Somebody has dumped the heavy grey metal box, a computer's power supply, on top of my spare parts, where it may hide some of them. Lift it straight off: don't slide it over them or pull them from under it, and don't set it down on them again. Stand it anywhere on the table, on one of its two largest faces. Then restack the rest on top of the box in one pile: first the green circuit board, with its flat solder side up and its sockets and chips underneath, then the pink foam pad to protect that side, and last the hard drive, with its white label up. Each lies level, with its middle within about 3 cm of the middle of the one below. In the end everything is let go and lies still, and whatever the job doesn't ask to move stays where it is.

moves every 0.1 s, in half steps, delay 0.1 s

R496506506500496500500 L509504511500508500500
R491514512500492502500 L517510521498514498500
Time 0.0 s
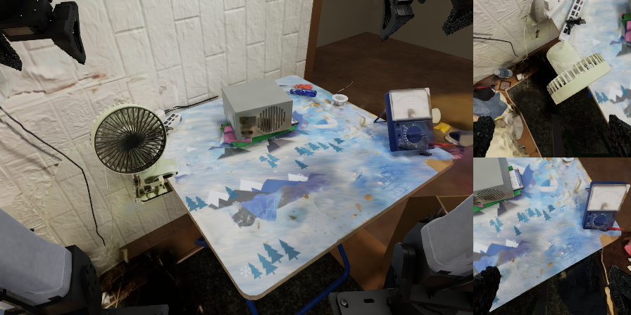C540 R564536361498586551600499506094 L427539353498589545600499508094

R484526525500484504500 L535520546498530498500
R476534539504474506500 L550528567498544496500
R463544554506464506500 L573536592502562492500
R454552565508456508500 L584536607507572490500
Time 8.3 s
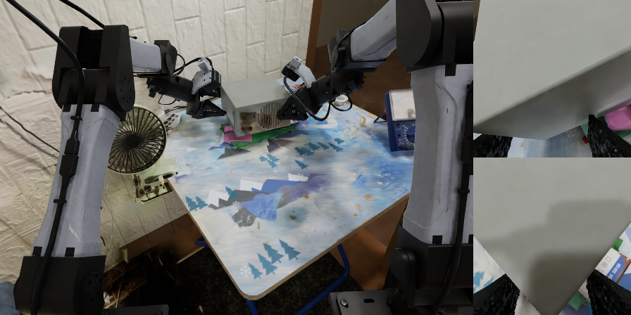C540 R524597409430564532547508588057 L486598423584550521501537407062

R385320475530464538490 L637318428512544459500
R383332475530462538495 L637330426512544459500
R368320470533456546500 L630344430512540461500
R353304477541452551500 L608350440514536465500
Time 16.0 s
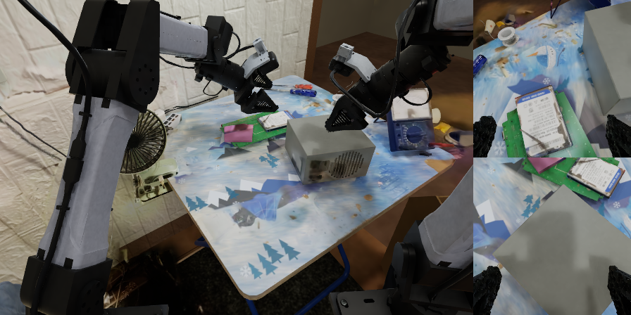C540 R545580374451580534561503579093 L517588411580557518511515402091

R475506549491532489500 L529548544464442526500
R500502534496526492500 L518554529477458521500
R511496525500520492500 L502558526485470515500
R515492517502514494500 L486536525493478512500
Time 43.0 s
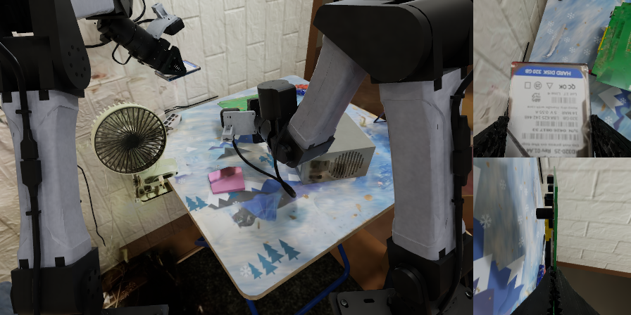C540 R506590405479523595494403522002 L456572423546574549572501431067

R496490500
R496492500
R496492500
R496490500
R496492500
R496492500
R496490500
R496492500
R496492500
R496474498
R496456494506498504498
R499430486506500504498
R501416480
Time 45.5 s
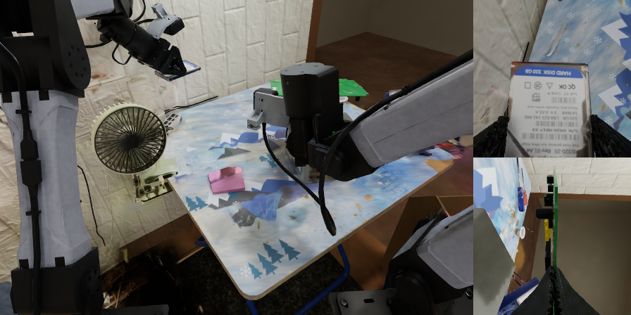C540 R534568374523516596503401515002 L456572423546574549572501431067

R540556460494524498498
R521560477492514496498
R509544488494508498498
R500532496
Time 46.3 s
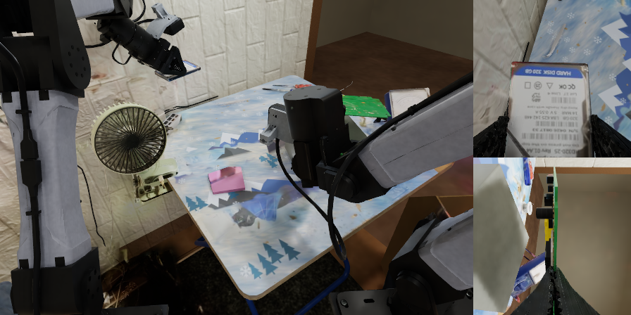C540 R539574370532517593504401516002 L456572423546574549572501431067

R498522496
R498522496
R498522496
R498524496
R498524496
R498524496
R498524496
R498524496
R498520496
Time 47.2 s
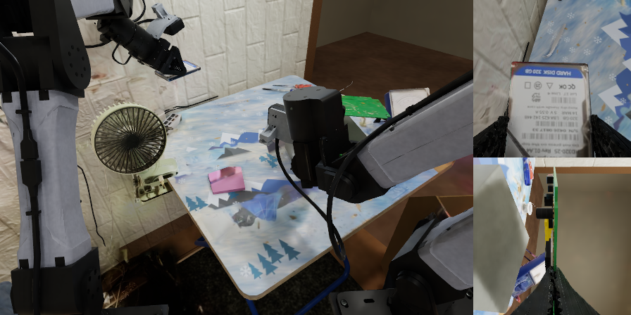C540 R539575370532517593504401516002 L456572423546574549572501431067

R498514496
R498514496
R500512498
R500512498
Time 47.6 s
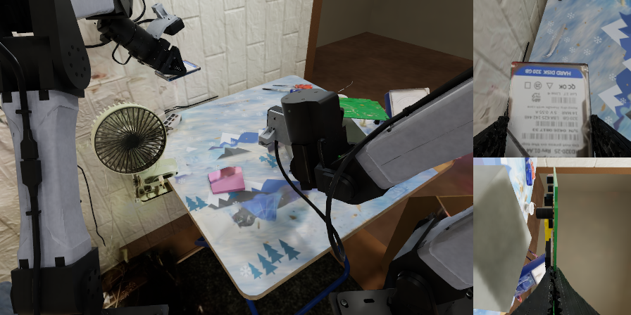C540 R539575370532517593504401517002 L456572423546574549572501431067

R500512498
R500512498
R500510498
R500510498
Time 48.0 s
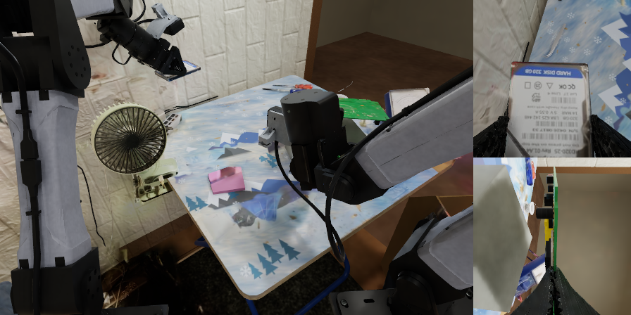C540 R539575370533517593504401517002 L456572423546574549572501431067

R500510498
R500510498
R502518498
R502524498
R504532498
R506534500
R504532502
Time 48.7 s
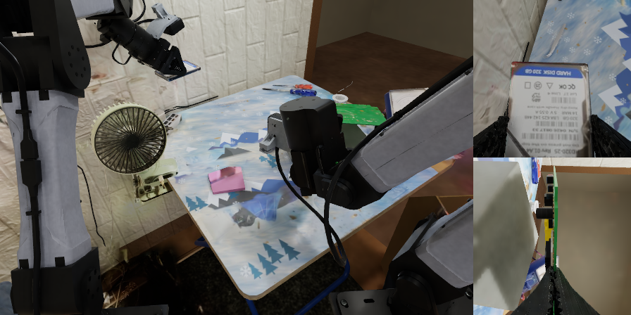C540 R539579369533518593502402519002 L456572423546574549572501431067

R504530504
R500522504504500504498
R500516504506500504498
R502518502
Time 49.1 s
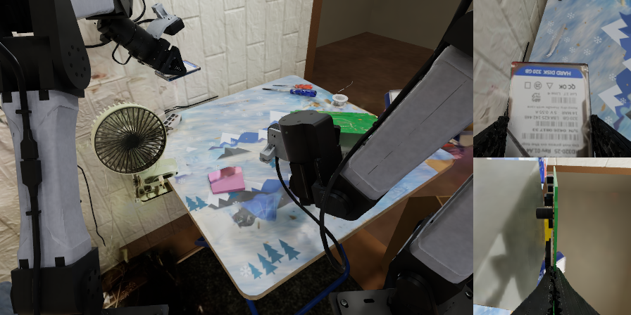C540 R539584369533518593503402518002 L456572423546574549572501431067

R502520500
R502520500496498500514
R502522498490498499505
R502524498484498503500
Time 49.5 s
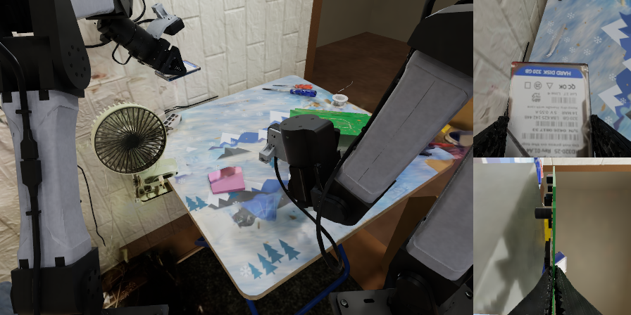C540 R539585369533516593505401515007 L456572423546574549572501431067

R502528498478498505500
R500524500472496506500
R498524504469496508500
R498528506468496506506
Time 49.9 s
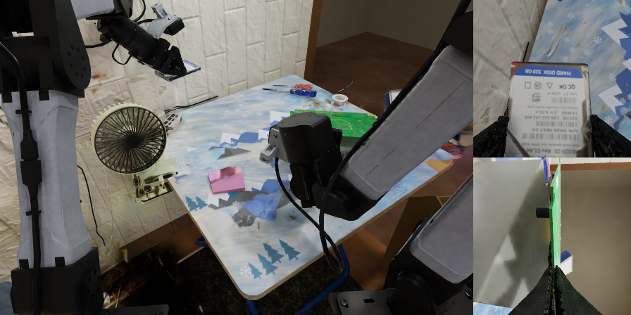C540 R540586369533523592510403521004 L456572423546574549572501431067

R500534502466496504506
R502534500470496500506
R502526498476498501500
R502518498482498501500
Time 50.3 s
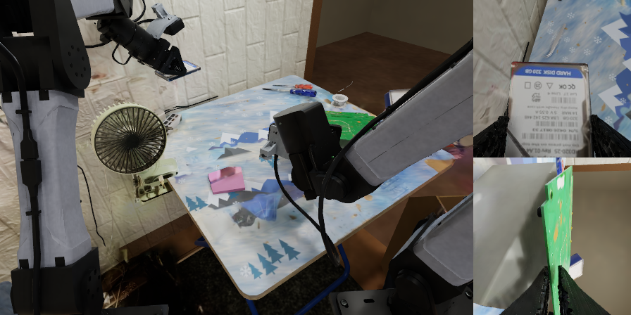C540 R540589369532533589511406531011 L456572423546574549572501431067

R500510502488498501500
R498504494490498501500
R495504486492498500500
R489502475490498501500
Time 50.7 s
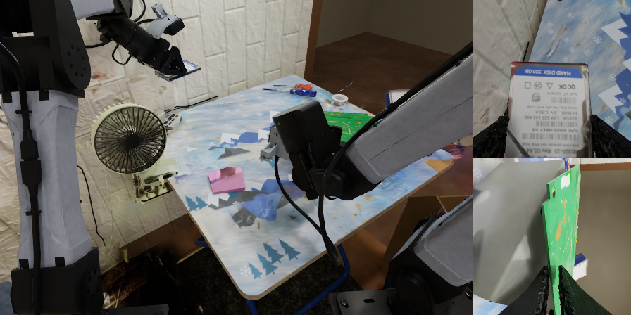C540 R540589369532535588512406532011 L456572423546574549572501431067

R486502465490498499500
R484484463482500501506
R484466467474502502506
R466452472463504516508
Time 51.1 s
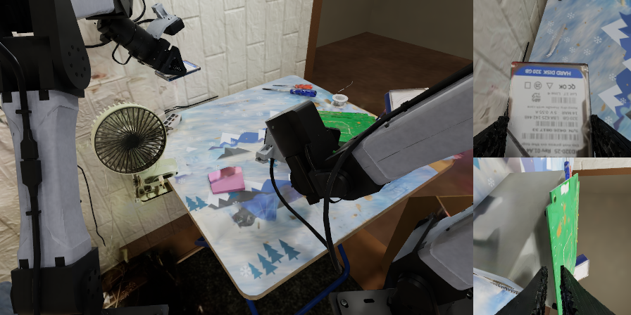C540 R535585365528538588516408535016 L456572423546574549572501431067

R450456469452504525506
R428494468441506541523
R418530467435510550521
R414572467427518556534
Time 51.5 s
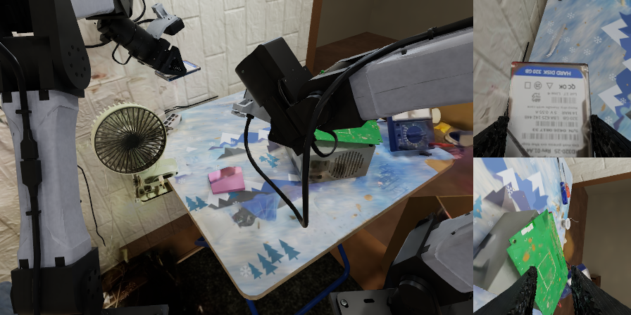C540 R524572367519550584536417542036 L456572423546574549572501431067

R412584463426526558524
R414584463426534560533
R414582463428542560522
R420580463429550556518
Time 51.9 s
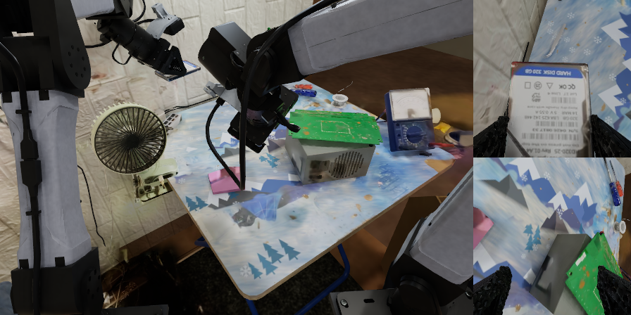C540 R505581368506577563567450555085 L456572423546574549572501431067

R426578464427554552508
R438570462429556542500
R450562465430558536500
R470568464438550524500
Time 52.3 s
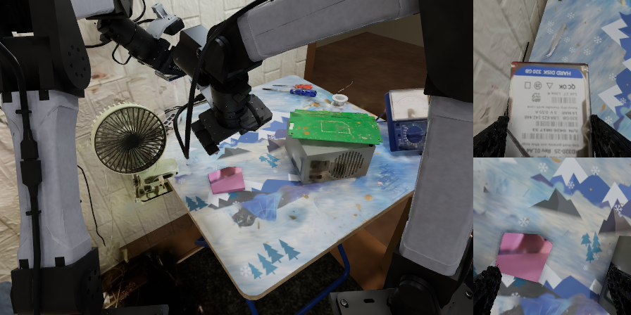C540 R490590368495591541589485544093 L456572423546574549572501431067

R484578463445542517500
R502582460456528505500
R510578465466516500500
R516554471474508496500
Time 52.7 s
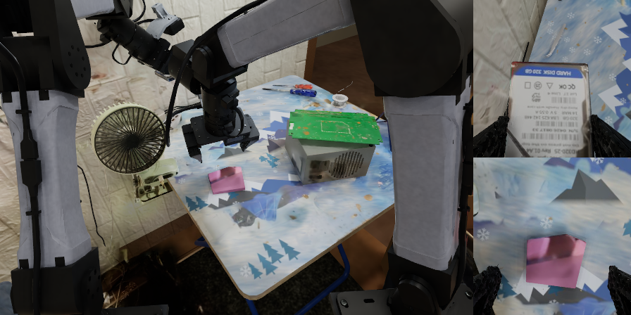C540 R486598367493595529595498531093 L456572423546574549572501431067

R518538473478506497500
R522532475480504495500
R524532473480502493500
R526532473480502493500
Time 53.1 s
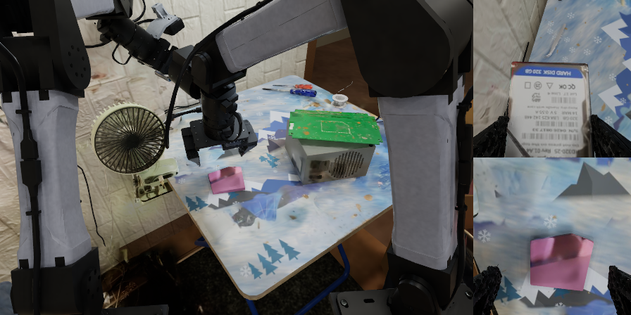C540 R485600367491596528596500529093 L456572423546574549572501431067

R526532473480502493500
R526532473480502493500
R526530473480502493500
R526530473481502491500
